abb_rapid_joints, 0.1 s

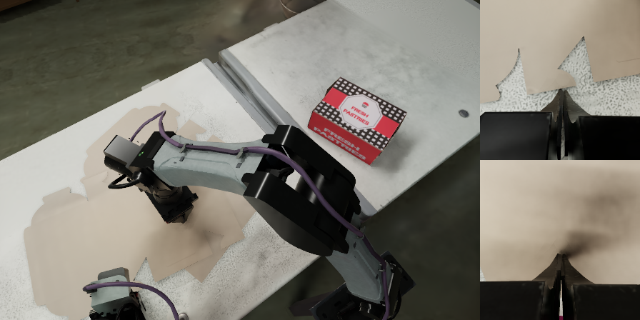R joints 32 126 94 -51 0 26, 341 -1 18, 10 6 -99, 10 -99 -5, 0. L joints -18 63 4 24 0 0, 244 151 19, 78 -26 -57, -31 -95 0, 0. Camera 99 -1 685, 39 -25 -89, -54 -84 0
T_ROB_R: MoveAbsJ [31.8,126.1,93.6,-51.0,0.1,26.5], vmax, fine, tool0;
T_ROB_R: g_MoveTo 0.0;
T_ROB_L: MoveAbsJ [-17.8,62.6,3.6,24.3,0.0,-0.1], vmax, fine, tool0;
T_ROB_L: g_MoveTo 0.0;

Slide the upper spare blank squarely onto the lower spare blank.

T_ROB_R: MoveAbsJ [31.9,126.9,93.7,-51.7,-0.6,26.2], vmax, fine, tool0;
T_ROB_L: MoveAbsJ [-16.5,62.1,3.6,23.2,2.2,1.4], vmax, fine, tool0;
